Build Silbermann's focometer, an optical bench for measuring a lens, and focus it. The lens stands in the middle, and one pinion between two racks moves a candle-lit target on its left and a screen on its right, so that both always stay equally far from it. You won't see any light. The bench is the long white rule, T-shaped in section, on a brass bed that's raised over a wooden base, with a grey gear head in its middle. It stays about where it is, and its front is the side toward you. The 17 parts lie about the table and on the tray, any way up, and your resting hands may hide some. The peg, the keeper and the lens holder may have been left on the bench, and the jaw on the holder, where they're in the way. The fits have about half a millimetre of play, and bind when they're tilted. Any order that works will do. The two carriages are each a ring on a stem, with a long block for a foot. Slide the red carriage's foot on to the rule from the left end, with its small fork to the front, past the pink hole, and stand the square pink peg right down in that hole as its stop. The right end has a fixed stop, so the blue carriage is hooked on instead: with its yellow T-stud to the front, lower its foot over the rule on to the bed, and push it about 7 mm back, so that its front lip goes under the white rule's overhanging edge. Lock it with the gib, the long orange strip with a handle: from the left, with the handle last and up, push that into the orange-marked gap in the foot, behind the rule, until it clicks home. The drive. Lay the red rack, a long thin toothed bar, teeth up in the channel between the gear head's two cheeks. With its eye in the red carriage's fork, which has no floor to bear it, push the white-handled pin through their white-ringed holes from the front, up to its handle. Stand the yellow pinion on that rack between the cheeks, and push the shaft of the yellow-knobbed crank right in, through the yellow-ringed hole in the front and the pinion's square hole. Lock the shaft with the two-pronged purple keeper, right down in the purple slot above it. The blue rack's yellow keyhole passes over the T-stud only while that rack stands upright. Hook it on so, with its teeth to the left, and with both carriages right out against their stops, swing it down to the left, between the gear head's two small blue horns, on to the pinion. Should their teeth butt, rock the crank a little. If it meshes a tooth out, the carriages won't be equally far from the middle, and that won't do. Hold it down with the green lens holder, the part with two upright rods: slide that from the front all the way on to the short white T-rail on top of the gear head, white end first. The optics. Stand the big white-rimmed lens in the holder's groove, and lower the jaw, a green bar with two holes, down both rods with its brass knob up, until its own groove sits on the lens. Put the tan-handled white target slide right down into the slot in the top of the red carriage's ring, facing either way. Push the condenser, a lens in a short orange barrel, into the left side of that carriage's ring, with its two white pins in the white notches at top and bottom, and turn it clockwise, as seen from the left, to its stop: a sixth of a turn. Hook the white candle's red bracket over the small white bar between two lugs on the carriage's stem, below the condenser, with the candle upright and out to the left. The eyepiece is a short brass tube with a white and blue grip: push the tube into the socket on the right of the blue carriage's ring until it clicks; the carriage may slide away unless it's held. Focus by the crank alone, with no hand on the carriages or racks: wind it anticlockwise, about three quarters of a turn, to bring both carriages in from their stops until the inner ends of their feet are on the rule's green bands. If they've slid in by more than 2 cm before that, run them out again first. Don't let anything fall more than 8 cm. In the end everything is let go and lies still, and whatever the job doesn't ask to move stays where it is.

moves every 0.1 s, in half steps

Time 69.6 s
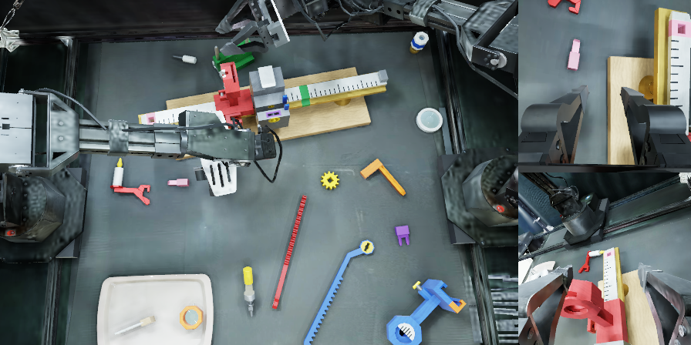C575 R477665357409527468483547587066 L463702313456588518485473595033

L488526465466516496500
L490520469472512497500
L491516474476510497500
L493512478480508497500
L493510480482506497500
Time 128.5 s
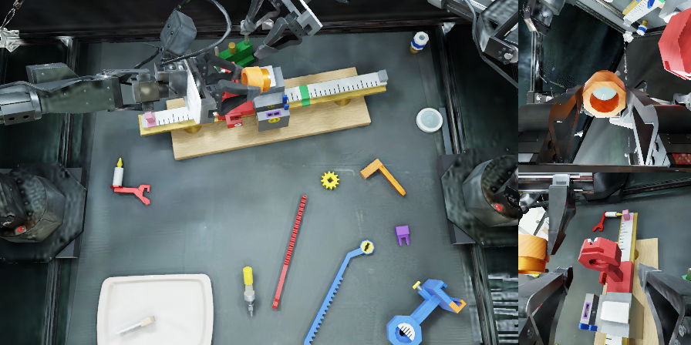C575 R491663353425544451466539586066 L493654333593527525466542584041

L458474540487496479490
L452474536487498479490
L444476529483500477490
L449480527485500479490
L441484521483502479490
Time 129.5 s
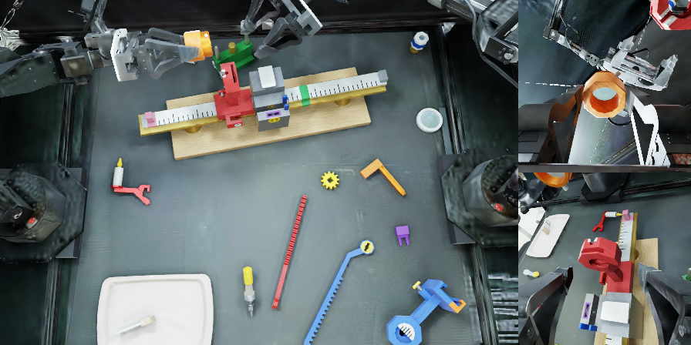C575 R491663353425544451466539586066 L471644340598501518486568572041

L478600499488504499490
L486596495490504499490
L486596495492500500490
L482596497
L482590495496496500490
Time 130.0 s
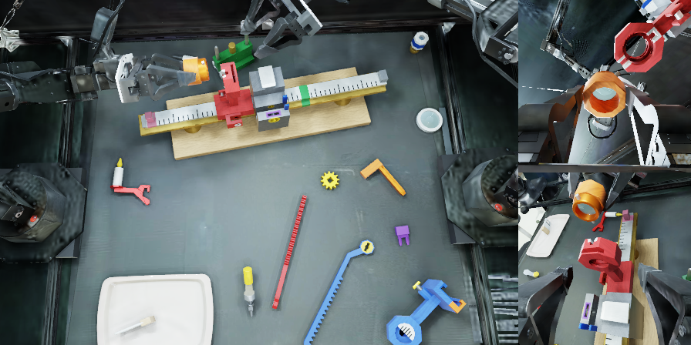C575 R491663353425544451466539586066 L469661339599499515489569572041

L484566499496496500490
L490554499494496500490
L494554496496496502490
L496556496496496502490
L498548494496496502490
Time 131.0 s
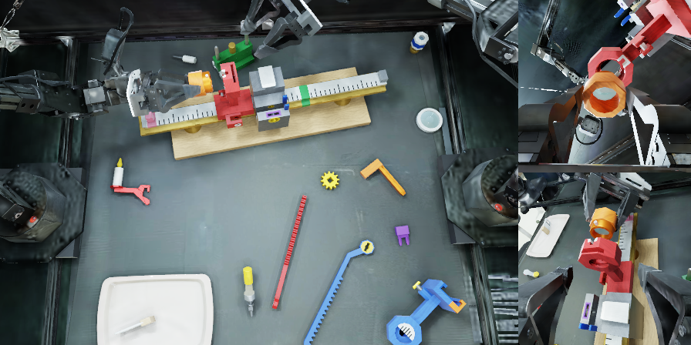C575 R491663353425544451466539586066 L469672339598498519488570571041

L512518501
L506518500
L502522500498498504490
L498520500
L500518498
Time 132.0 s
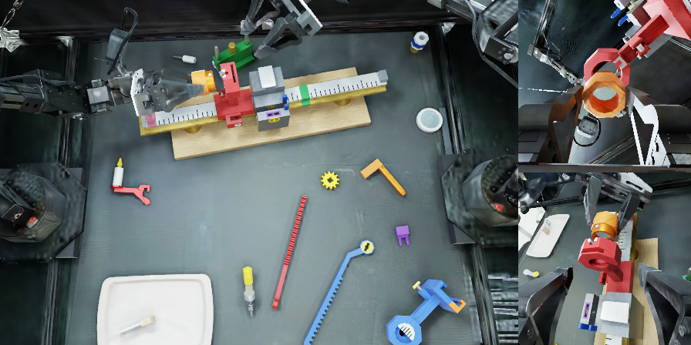C575 R491663353425544451466539586066 L471673340598499520487570571041

L498514496
L498514496
L498514496
L498512496
L498512496
L498512494
L498512496
L498514496
L498514496
L498512496
L498512496
L498514496
L498514496
L498512496
L498512496
L498512496
L498512496
L498512496
L504514496
L510512497
L514510497
L516508499
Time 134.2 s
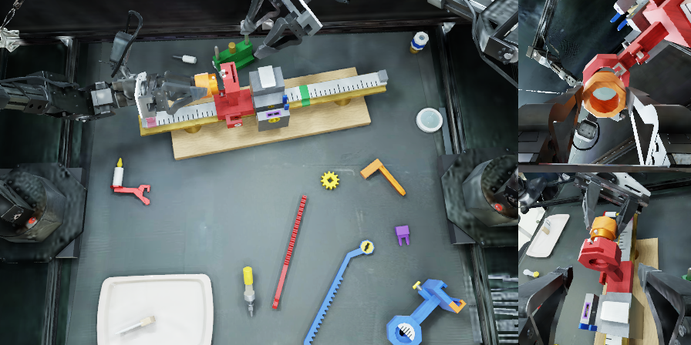C575 R491663353425544451466539586066 L472674339598499519487570570041

L518504503502500502490
L514504505
L508504504
L504502504
L502502504
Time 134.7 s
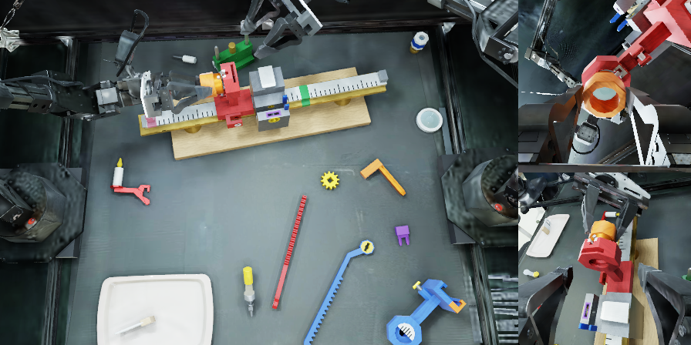C575 R491663353425544451466539586066 L474674340598500519486570570041

L502502504
hold
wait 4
L500504502
hold
hold
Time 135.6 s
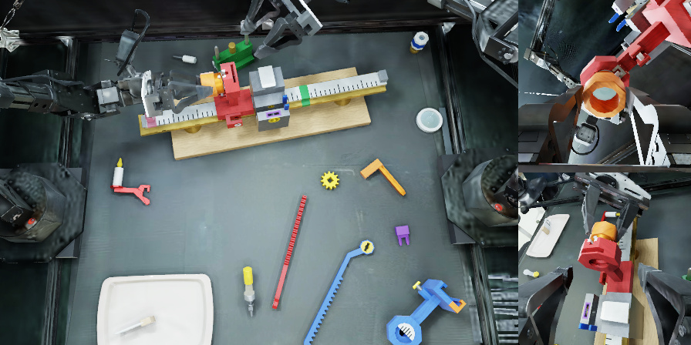C575 R491663353425544451466539586066 L474674340598500519486570570041

hold
hold
hold
hold
hold
hold
L498502500
L498504500500498498490
L498502500
L498500502
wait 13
L504498498
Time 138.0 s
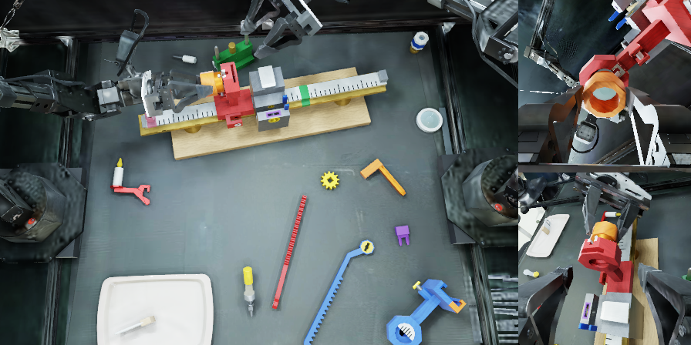C575 R491663353425544451466539586066 L474674340598499520486570570041

L508494494502500500490
L512496497
L516496499
L514498501
L518496503
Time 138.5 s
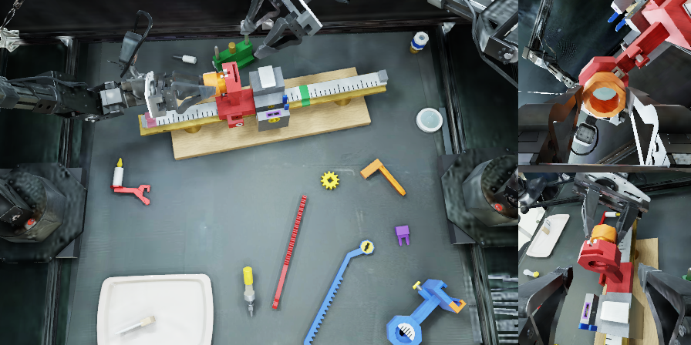C575 R491663353425544451466539586066 L476675340598499521485570570041

L520498503
L500500500500500500490
L500500500
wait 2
L498498500
L494496498
L496496498
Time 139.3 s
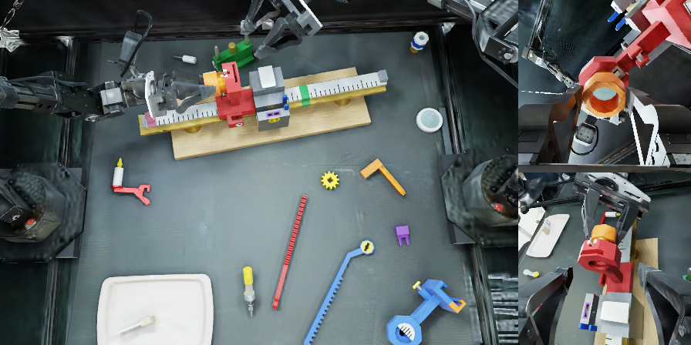C575 R491663353425544451466539586066 L476674340598500521485569570041

L498498500
hold
L498496500
L498496500
hold
hold
hold
hold
L498496502
hold
hold
L500496502
L500496502
L500496504
L500496502
L500498504
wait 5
L498496504
L494494506502500500490
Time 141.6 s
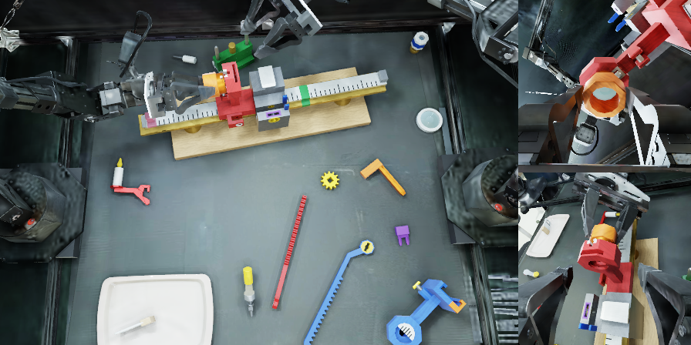C575 R491663353425544451466539586066 L475674340598500521485570570041

L496494504
L500496502
hold
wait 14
L500500496500502500490
L500502492
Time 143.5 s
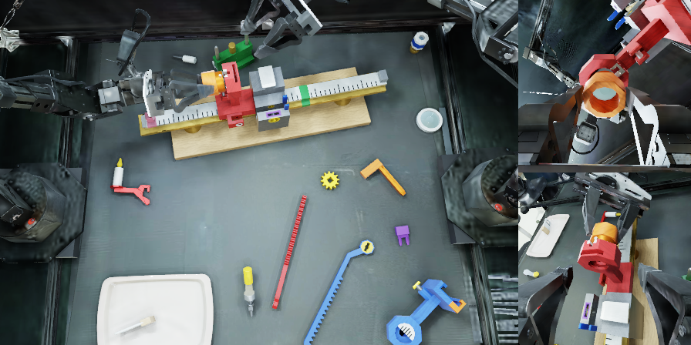C575 R491663353425544451466539586066 L475674341598500520485569571041

L502500496
L500498500
hold
hold
hold
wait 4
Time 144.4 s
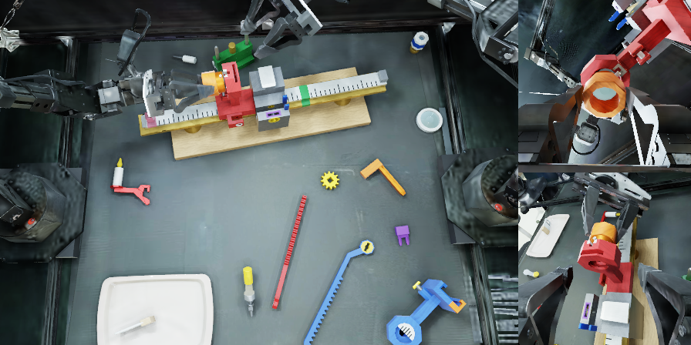C575 R491663353425544451466539586066 L475674340598500520486569571041

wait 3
L506502498
L508504498500502500490
L514504501
L516506501
L520508501
L500500500
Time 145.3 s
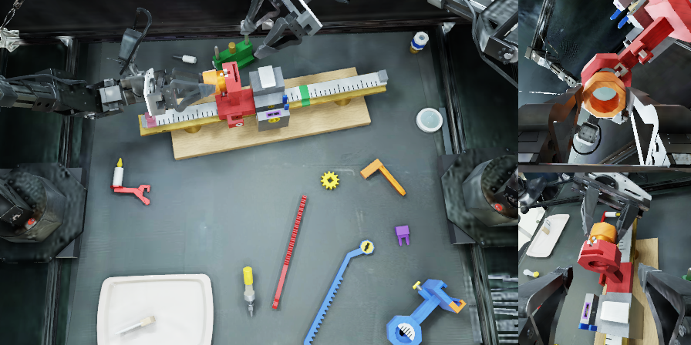C575 R491663353425544451466539586066 L476673341598499520487569571041

L500500500
hold
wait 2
L498502500
L494506500500500504490
L496506498
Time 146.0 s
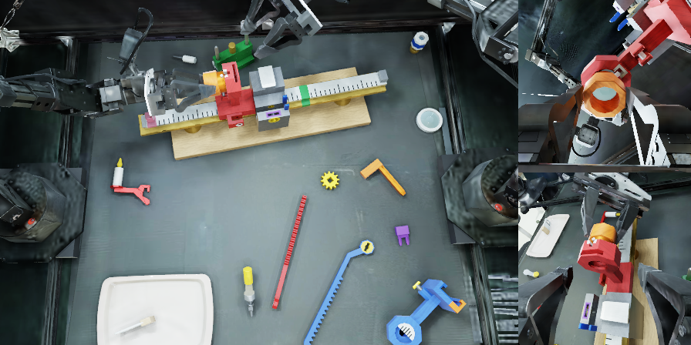C575 R491663353425544451466539586066 L476674340598500519486569571041

L498504500
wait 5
L500502500
L502504498498498502490
L508502500
L514500501
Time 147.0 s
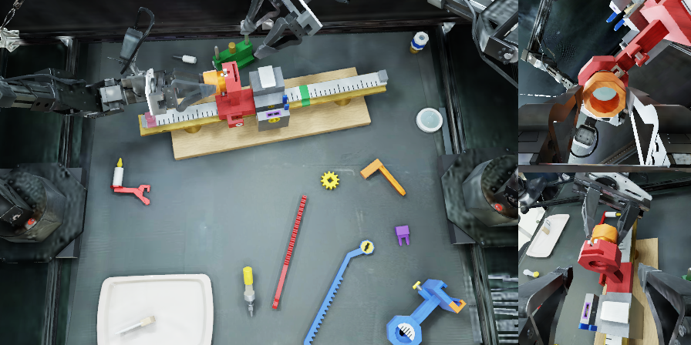C575 R491663353425544451466539586066 L476674341598502520484569571041

L514500501
L516498503
L516500505
L516500503
L516500503
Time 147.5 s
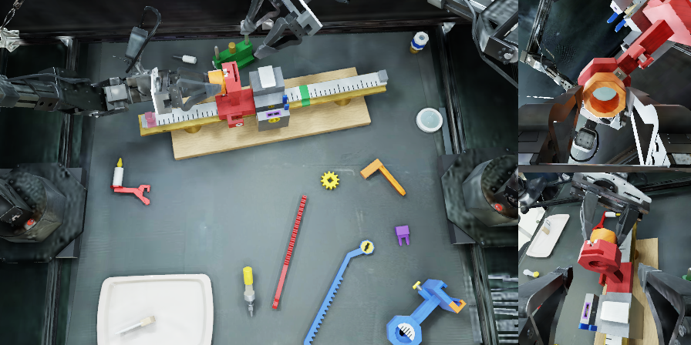C575 R491663353425544451466539586066 L478674341598502520484569571041

L510500503
L508500502
L506500502
L506500502
L506500502
L506502502
L506500502
L506502502
L506502502
L506502502
L506500502
L506502502
L506502502
L506502502
L506500502
L504500502510500501490
L504502500520500503490
L502500500530500504490
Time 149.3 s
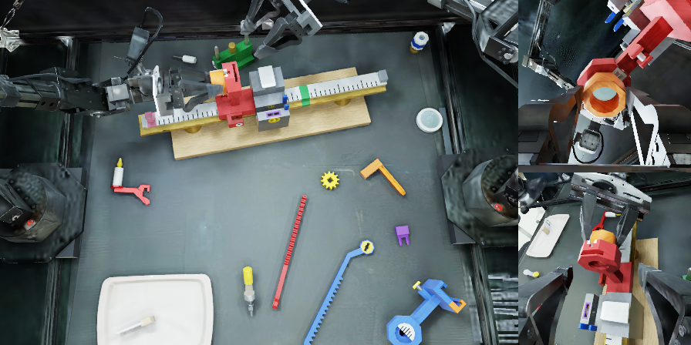C575 R491663353425544451466539586066 L479674341598502520483563576041

L500498500534498506490
L500498498536498506490
L498498500536498506490
L498500500538500506490
L498500498538500508490
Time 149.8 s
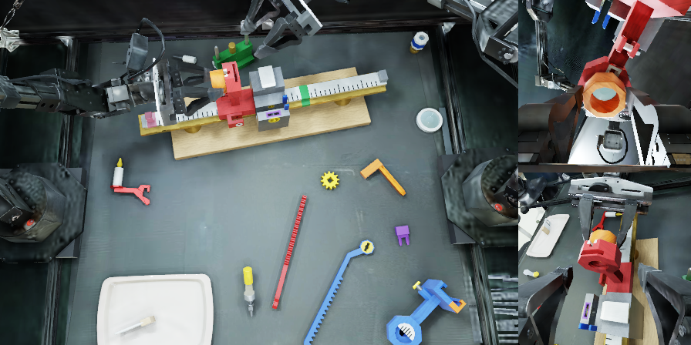C575 R491663353425544451466539586066 L479674342598502521480537591041

L498500498536500506490
L498502498536500506490
L498504496536500506490
L498504496536500508490
L500504496536500508490
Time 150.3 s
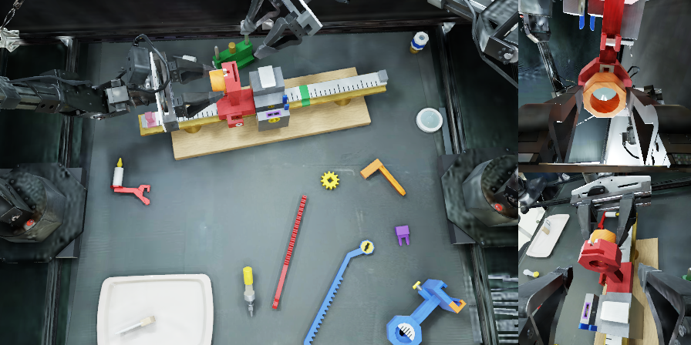C575 R491663353425544451466539586066 L478675342598501521478507597041

L500506496536500508490
L500504496532500506490
L500506498526500505490
L500504496518500503490
L500504498512500503490
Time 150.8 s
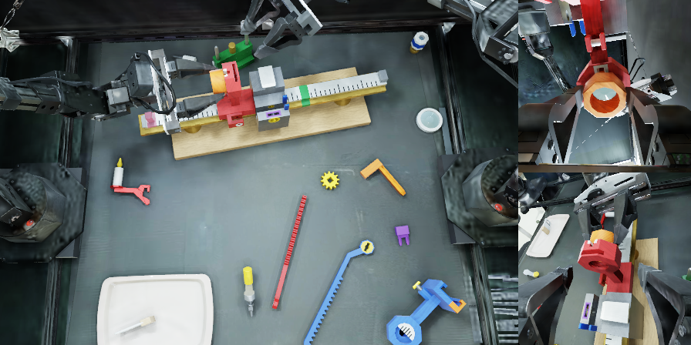C575 R491663353425544451466539586066 L478675342598501522479483596041

L498504498506500500490
L500504498
L500504498
hold
L500504498
L500504498
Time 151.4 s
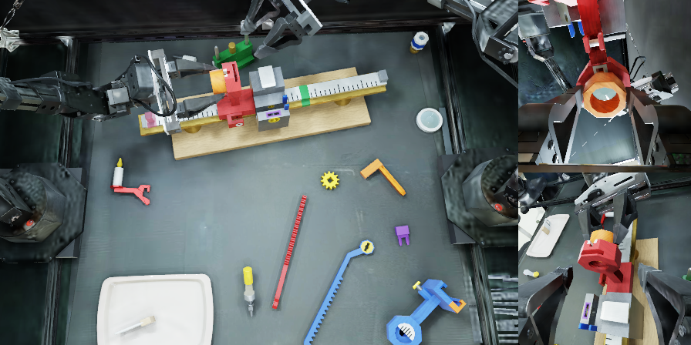C575 R491663353425544451466539586066 L478675342598500522479481596041

hold
L500504496
L500504496
hold
L500502496
L500504498
L500504496
L500502496
L500502496
L500502496
L498504498
L500502496
L500502498
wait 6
L498500498504500502490
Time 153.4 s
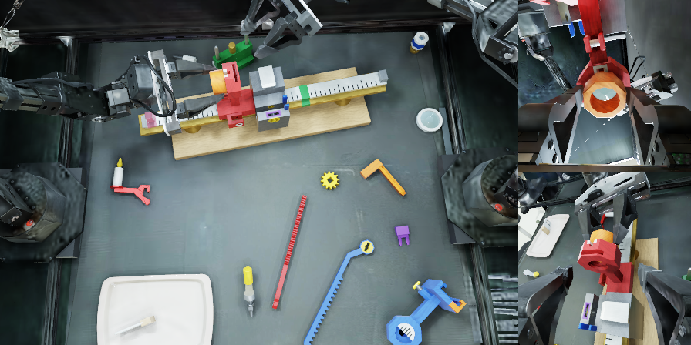C575 R491663353425544451466539586066 L478675342598500522478481596041

L498498498508500502490
L500500498512500503490
L500502498516500505490
L500502498516500505490
L500502498516502505490
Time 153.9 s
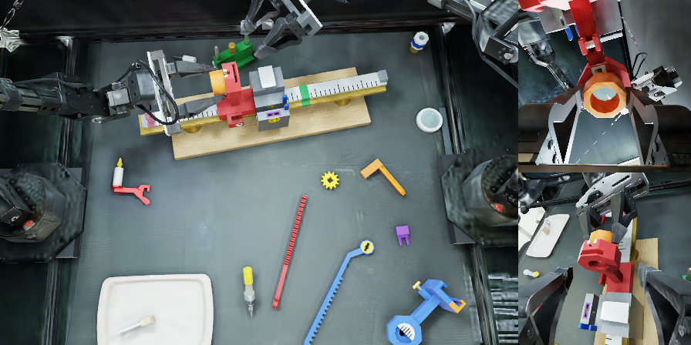C575 R491663353425544451466539586066 L478675342597500522478471593041

L500502500516502503490
L500502500516500503490
L500500500500500500490
L500500500500500500490
hold
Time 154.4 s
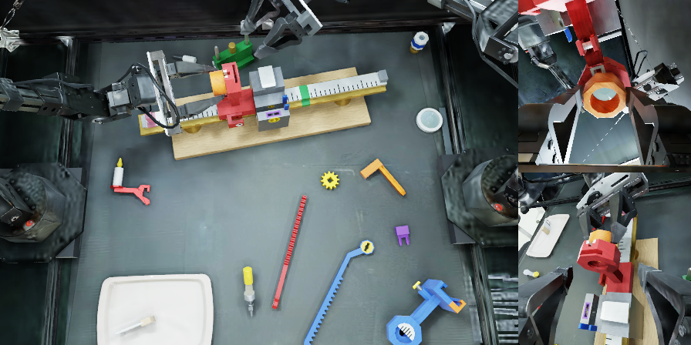C575 R491663353425544451466539586066 L478675342597499522479468592041

hold
L500498500504500500490
L498496498508500500490
L500498500510500503490
L500500500500500500490
L500500500
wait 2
L500498500502500500525
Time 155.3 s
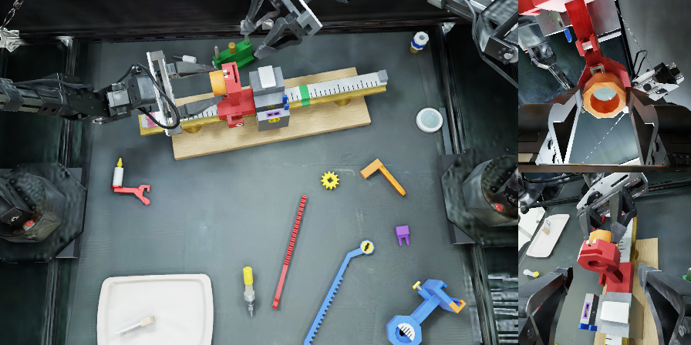C575 R491663353425544451466539586066 L478675342597499523478468592042

L500500500502500500525
L500498500502500500521
hold
hold
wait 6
L482498497
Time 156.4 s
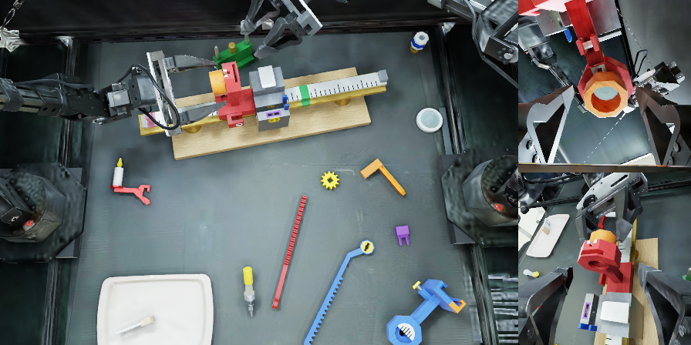C575 R491663353425544451466539586066 L478675341598499522479467592064

L466492498500498498500
L454484498498498498494
L452478500496498500494
L466450502498500500482
L482428507500500502485
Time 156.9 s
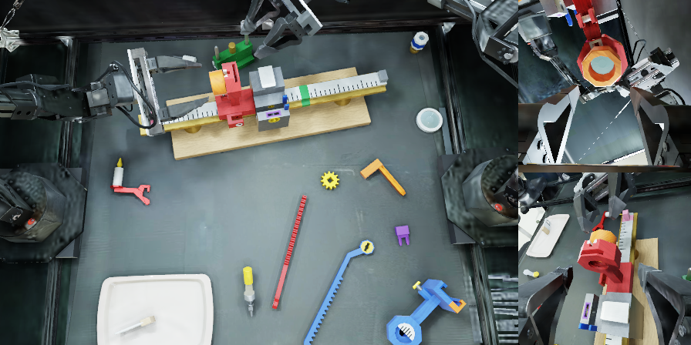C575 R491663353425544451466539586066 L471668339598499521480468593049

L498420502508498504485
L512420499514498507492
L519442487521498511495
L525464477527498515500
L525482471533498520500
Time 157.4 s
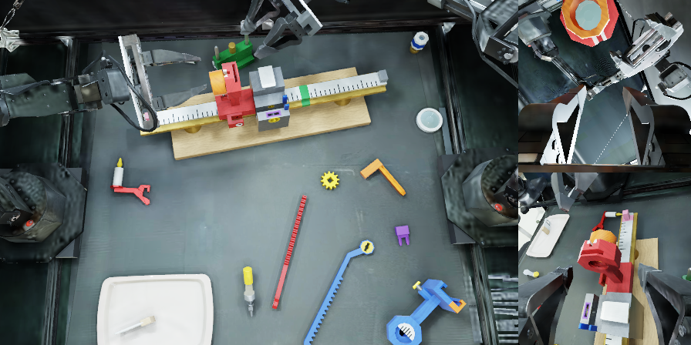C575 R491663353425544451466539586066 L473655336597504522482453586037

L526492467535498522500
L524496461535500522500
L522496457533502522500
L519498451531506524500
L515500449531508524500
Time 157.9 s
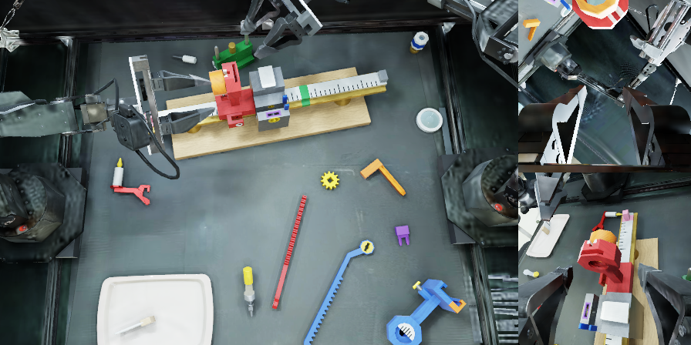C575 R491663353425544451466539586066 L477656325596516522496428569037

L511504444529510523500
L507506440529512525500
L503506434527516525500
L499506432525518523500
L495508432525520523500
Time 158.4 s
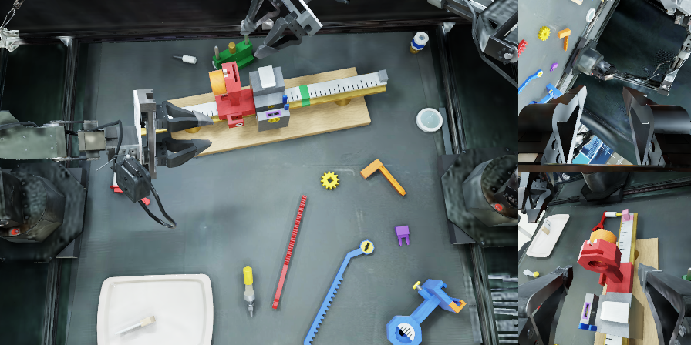C575 R491663353425544451466539586066 L476658310594530515520415549037

L492510429523522523500
L489514437521522525500
L487518449521520525500
L483536481518512531500
L482550507514506537500
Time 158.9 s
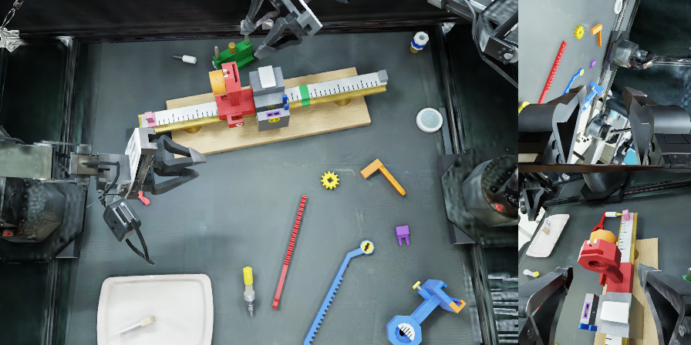C575 R491663353425544451466539586066 L472664299587548508544414526037

L478560531510498541500
L476564543510494541500
L469564549510492541500
L466562546510496543500
L460560544510498543500
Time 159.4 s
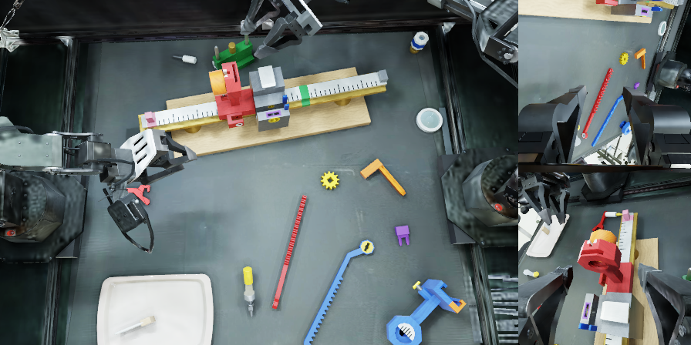C575 R491663353425544451466539586066 L464677306569571514569430518037

L456558542506498544500
L452554536504500544500
L448552533502500544500
L444548529500502544500
L443544525498504544500
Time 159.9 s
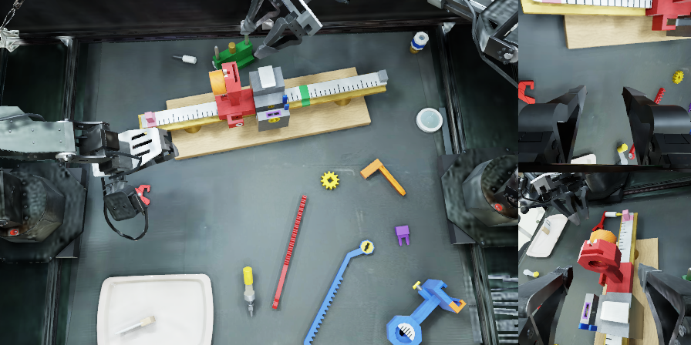C575 R491663353425544451466539586066 L452689311543589515589455512037

L439540519494504544500
L437540515492506544500
L437532509488508543500
L436530505486508543500
L434524501482508541500
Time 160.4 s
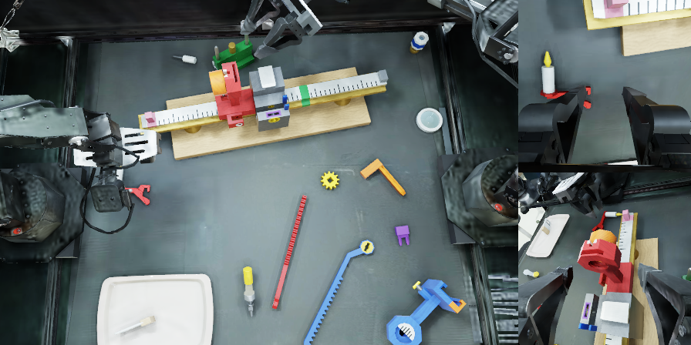C575 R491663353425544451466539586066 L437696313514599506599486505037

L434520497480508541500
L436520493478508537500
L440522489478506533500
L456518490483504523500
L462524490487502517500
